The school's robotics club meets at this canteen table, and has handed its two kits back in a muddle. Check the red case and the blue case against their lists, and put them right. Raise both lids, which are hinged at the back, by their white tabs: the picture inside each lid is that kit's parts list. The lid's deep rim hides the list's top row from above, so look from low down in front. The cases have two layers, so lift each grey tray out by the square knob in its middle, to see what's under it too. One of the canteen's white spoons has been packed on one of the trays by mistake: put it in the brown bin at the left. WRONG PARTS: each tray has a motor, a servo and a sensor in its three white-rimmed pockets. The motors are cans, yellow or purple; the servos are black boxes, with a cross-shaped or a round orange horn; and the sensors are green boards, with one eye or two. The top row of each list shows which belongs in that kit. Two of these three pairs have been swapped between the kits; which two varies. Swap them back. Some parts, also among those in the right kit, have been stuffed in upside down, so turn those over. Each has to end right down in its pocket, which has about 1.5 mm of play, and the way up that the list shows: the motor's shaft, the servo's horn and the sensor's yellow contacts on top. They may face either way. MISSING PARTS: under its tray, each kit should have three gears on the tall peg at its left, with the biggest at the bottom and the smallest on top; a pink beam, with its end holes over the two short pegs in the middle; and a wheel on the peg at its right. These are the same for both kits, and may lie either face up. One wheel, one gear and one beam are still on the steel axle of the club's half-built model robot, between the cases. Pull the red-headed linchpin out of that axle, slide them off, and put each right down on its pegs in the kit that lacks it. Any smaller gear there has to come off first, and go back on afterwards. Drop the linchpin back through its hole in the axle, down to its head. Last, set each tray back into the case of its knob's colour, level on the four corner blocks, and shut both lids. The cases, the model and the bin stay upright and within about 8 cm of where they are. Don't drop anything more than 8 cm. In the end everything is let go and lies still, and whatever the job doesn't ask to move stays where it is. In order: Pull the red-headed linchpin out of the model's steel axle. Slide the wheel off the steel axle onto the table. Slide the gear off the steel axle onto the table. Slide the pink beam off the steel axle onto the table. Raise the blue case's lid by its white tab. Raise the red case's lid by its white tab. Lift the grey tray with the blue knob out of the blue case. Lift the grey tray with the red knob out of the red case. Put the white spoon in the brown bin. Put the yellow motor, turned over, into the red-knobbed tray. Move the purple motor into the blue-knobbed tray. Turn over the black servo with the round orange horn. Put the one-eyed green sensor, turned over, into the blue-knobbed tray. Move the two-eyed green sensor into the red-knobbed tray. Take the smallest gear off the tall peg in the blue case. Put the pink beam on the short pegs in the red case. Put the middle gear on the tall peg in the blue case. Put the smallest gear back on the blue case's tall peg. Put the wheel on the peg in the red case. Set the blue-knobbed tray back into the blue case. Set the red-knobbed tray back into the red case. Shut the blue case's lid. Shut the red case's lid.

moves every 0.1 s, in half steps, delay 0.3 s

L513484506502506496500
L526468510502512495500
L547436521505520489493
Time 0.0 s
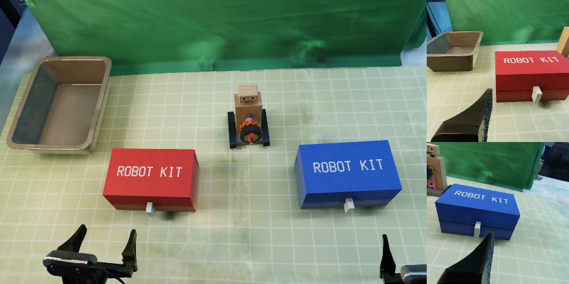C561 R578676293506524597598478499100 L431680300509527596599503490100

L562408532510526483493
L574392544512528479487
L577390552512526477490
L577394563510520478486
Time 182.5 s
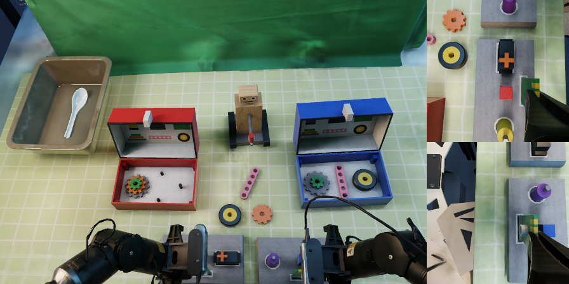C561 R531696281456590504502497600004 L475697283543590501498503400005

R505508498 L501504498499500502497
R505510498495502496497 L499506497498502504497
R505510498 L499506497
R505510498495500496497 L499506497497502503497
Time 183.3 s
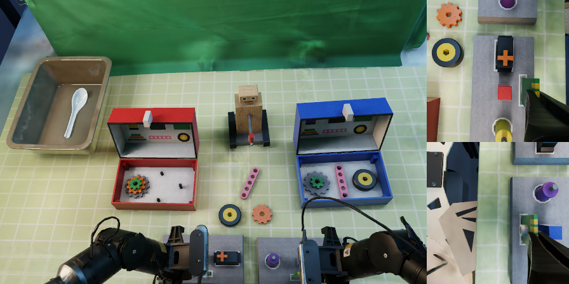C561 R530697280457590501501500600004 L475699282542591500498501400005

R504508500 L501504498
R505508498
R505508498
R505508498
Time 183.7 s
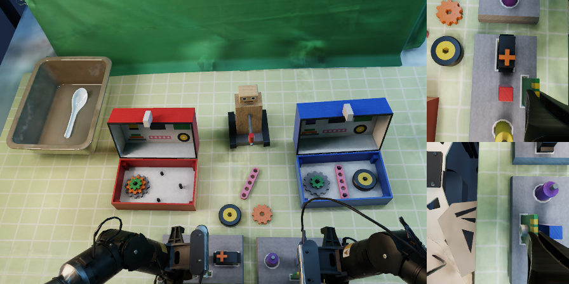C561 R530698280457590501501499600004 L475700283542591500499501400005

R505508498
R505508498
R505508498
R505508498
R505508498
R505508498
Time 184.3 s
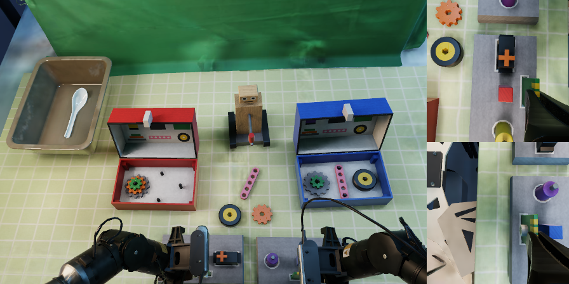C561 R530698280457590502502499600004 L475700282542591500498501400005

R505508498
R505508498
R505510498
R505514498
R503512497
R501506498
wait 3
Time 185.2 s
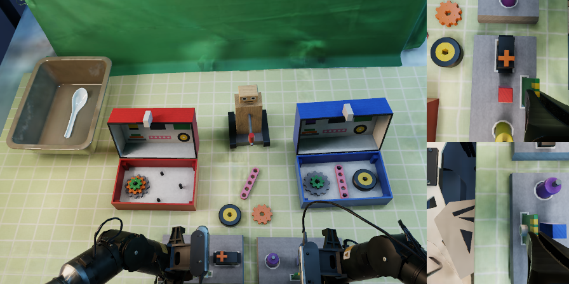C561 R531700280458590503503498600004 L475700282542591500498501400005

hold
R498508499 L500506500
R498514499 L500514500
R499512502 L500518500
R500506500 L502518501
L502512501
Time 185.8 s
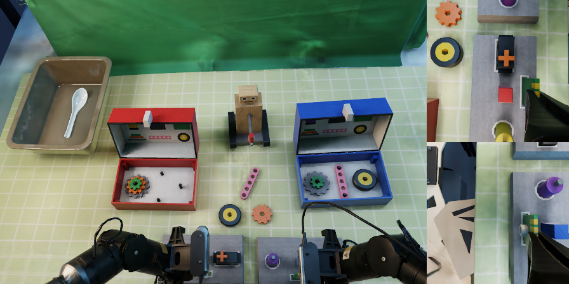C561 R531701280458591502502499600004 L475701282542591500498501400005

L501506503
R498500499498500499514 L501502503500498500514
R498498499498500499511 L501500503500498500511
R500498500499500502507 L501500503500498500507
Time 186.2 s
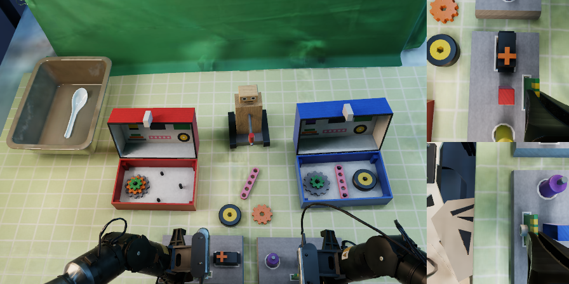C561 R531702280458591502502498600004 L475703282542591500498501400005

hold
hold
hold
R510478502 L492478503
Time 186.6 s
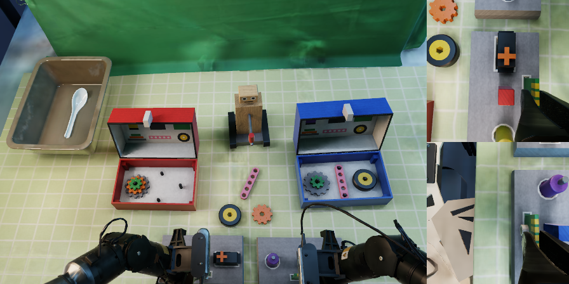C561 R531702280458591502501499600015 L475703282542591500497501400015

R521458503 L481458503
R528446510503510499500 L473442512501490498500
R533444519503518499500 L466434518501484498500
R534460533503530499505 L465446530501470498505
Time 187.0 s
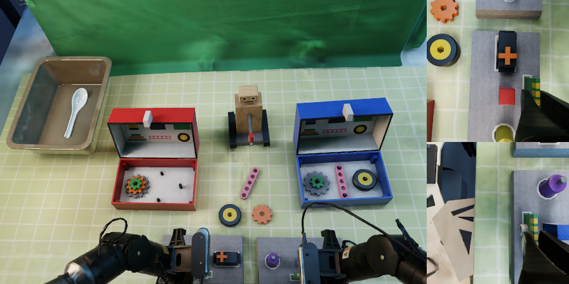C561 R532699280457590502503499600015 L474700283542591501499501400015

R531474544504540502505 L468458538503460499505
R530484551504546502509 L470468543503454499509
R528488554504548500507 L470470548503452499507
R529488559506548501508 L469472550503452499509
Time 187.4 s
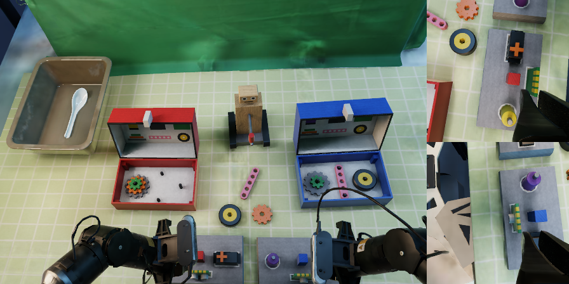C561 R537694284458590508517500599019 L469693287542590507513501401019

R530488561508550501506 L470474552505450498506
R529488563508550501509 L469476554505450498508
R529488563508550501506 L470478557505450498506
R529488563506550501508 L469478559507450499509
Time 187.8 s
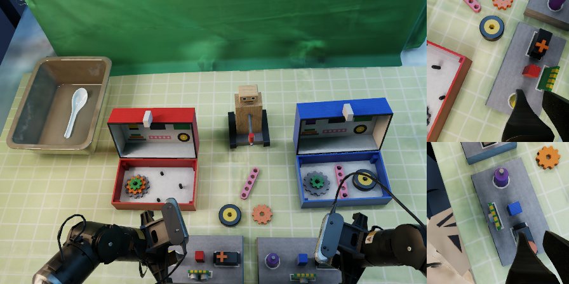C561 R541693291461590518542501591031 L465691293539591516539500408031

R531488562506550501506 L469480559507450499506
R531488562506550501509 L468484558507448499509
R531488562507550499506 L468486558507448499507
R530490561507550499509 L468490558505448498509
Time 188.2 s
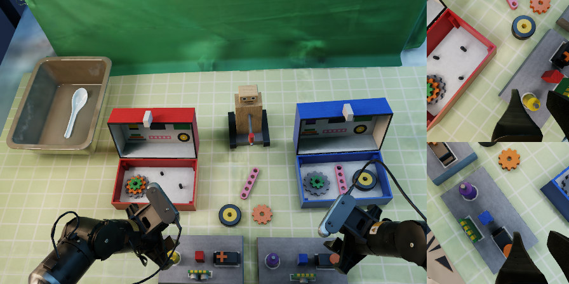C561 R546692301468590530569500573044 L460689302532590529566501425044

R528490561506548501506 L468490558505450498506
R527488562508548501509 L469492559507450499508
R525486562508548501506 L469492559507450499506
R525486562508546501500 L469494559507450499500
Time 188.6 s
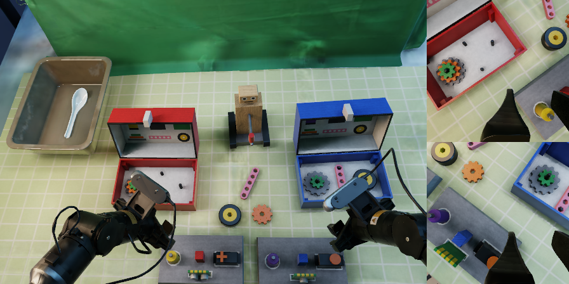C561 R551692308477590538585499553053 L456689308524590536583501444054

R523486556508542501500 L472494553507456499500
R517488545506532501500 L479494543506466501500
R513488539506526501500 L484494537506472501500
R510488535507520499500 L485494533506478501500
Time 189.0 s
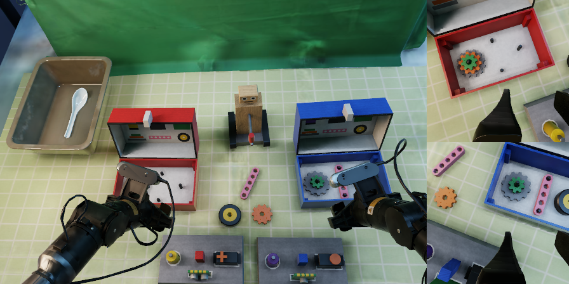C561 R556692317489589544597500525059 L450690317512590542596501471059

R510488531507518499500 L489494530507480499500
R508488530507516499500 L490492528507484499500
R506488527504514500500 L493492525505486498500
R505490524504512500500 L491492525504486500500
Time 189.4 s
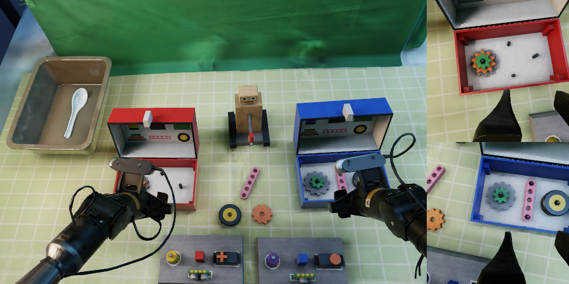C561 R558691320494589545599499514059 L448691320506590544599501483059

R505490522504512500500 L490494526506486501500
R507492518503510499500 L489492524506488501500
R504492515503506497500 L494490519506492501500
R502494510 L495488515504496500500
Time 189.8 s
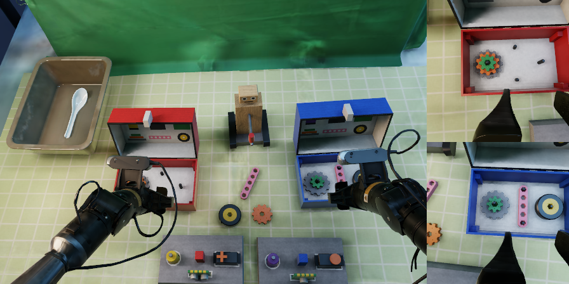C561 R559691323498588547600500505059 L447691322503590544600501492059

R501494507 L496488514
R499494506 L497490512
R499494506 L499490508
R499494506 L499492508
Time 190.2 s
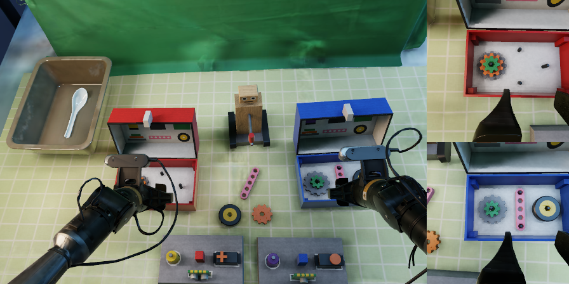C561 R560691324499588547600499502059 L447691324502589545600501495059

R500494504 L499492508
R501496503 L498494505
L498496504
hold
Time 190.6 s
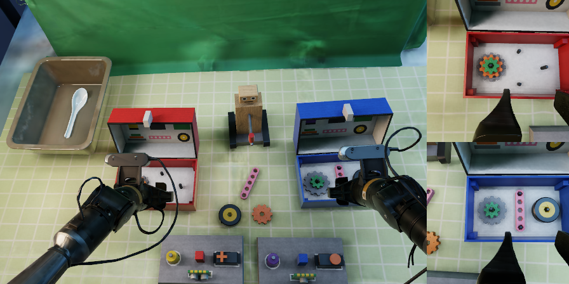C561 R560690325500588548600498503059 L447691324502589546600501495059

hold
hold
R493504506495500502500 L519502502500504500500
R484508511488500501500 L537504501499510502500
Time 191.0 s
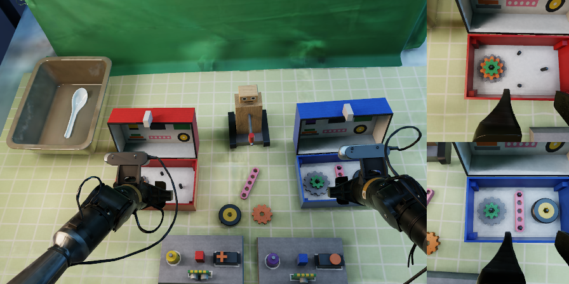C561 R560690325500588548600498503059 L447690325501589546600501495059

R472512518479500502495 L561508501497516501492
R464516521473500501495 L579510500496518500492
R467514516475500502500 L573510498494516499500
R465516515473500501494 L573512498493516501491
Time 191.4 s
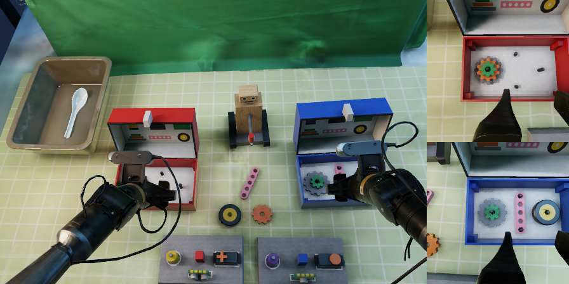C561 R558690327501590544600498503057 L451691325503589546600502490056

R464516517471500500494 L579512496493518501491
R461516518471500500500 L579514494492518503495
R462518516472500503500 L580514492490518502491
R463522514472500503500 L580516492490518502491
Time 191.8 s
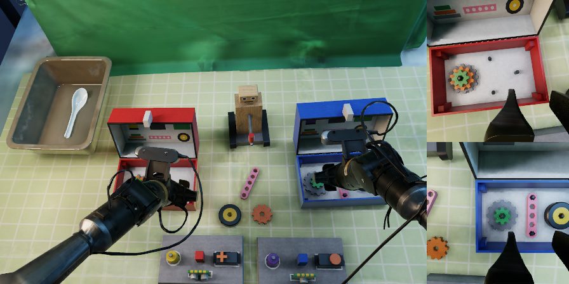C561 R552693332501596528600498503049 L466692326509589544597501477043

R468520512475500502500 L577516490490518502495
R477522503481500503500 L568516489490518502500
R486522496490500502500 L558514489491516505500
R492520494 L547512488492512503500
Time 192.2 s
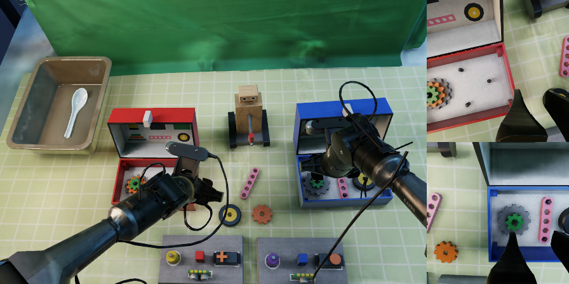C561 R547696336501599516600498503049 L478693327512590541595501468035

R493518497 L539510487492510503500
R495518496 L530510487492508503500
R495514498 L521508487494506504500
R495510496 L516508488494504504500
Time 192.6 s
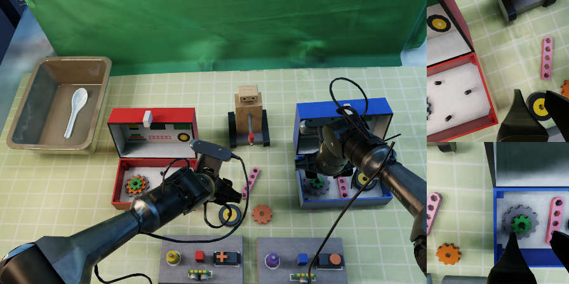C561 R546699336502599512600498503049 L488695328515591538592502460034

R495508496 L516508488495504502500
R495508496 L516508488495504502500
R495506496 L516508488493504501500
R495506496 L518508488493504501500
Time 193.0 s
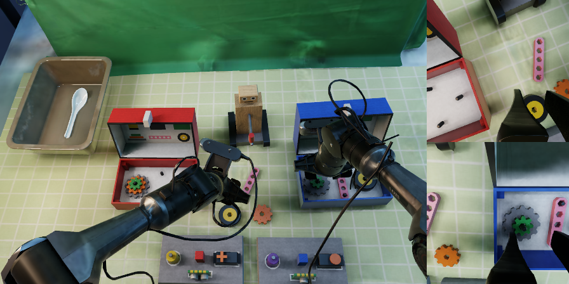C561 R546700336502599512600498503049 L491695328515592537591502458034

R496506498 L512506488495504502500
R496502498 L507506485495502502500
L502506486495500502500
L499506487
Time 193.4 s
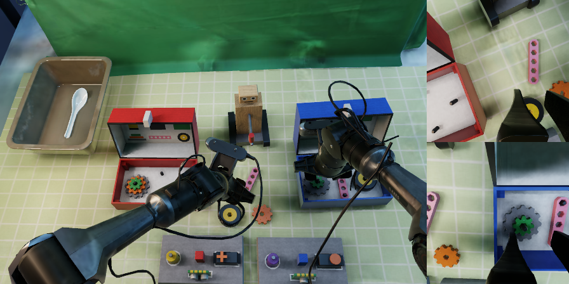C561 R546701336501599512600499503049 L493695328516592536590501456034

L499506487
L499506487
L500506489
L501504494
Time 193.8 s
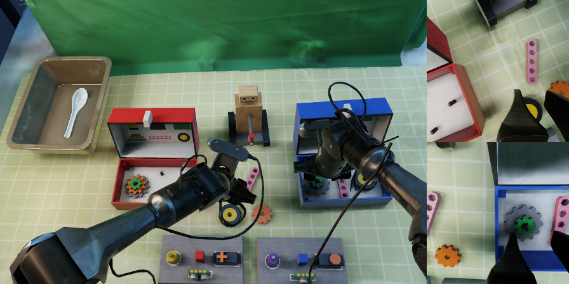C561 R546701335501599512600499503049 L493696327516592535590501456034

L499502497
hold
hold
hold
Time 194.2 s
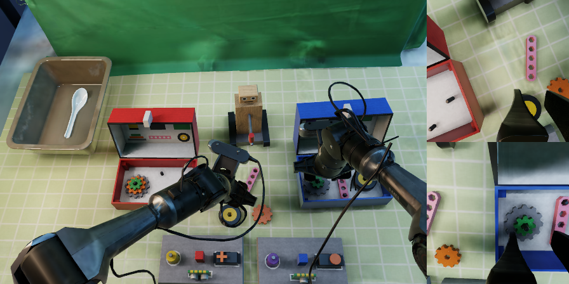C561 R546701335501599512600499503049 L493696326516593534590501456034

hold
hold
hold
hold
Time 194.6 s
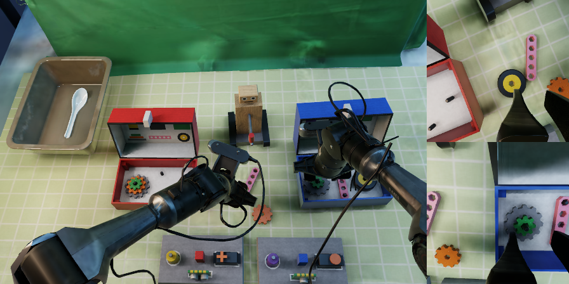C561 R546701335501599512600499503049 L493696326516593534590501456034

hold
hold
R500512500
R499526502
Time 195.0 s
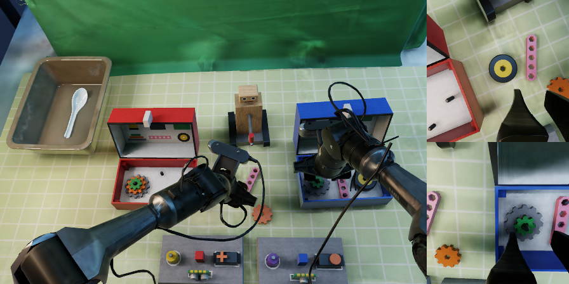C561 R546701335501599512600499503049 L493696326516593534590501456034

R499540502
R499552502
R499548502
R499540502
